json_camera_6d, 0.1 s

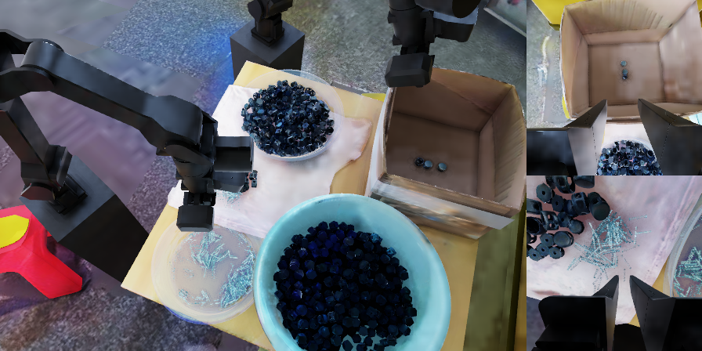R -117 44 765, 1 47 88, -2 88 -47, 13. L 268 -174 653, 41 56 72, -33 82 -46, 34. Camera 716, 0 -46 -89
{"right": {"position": [-0.117, 0.044, 0.765], "rotation": [1.000, 0.012, -0.021, -0.021, 0.885, -0.466], "gripper": 0.013}, "left": {"position": [0.268, -0.174, 0.653], "rotation": [0.849, 0.048, -0.526, -0.332, 0.824, -0.460], "gripper": 0.034}}

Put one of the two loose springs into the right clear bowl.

{"right": {"position": [-0.116, 0.046, 0.768], "rotation": [1.000, 0.012, -0.020, -0.020, 0.887, -0.462], "gripper": 0.013}, "left": {"position": [0.268, -0.174, 0.653], "rotation": [0.849, 0.048, -0.526, -0.332, 0.824, -0.460], "gripper": 0.034}}
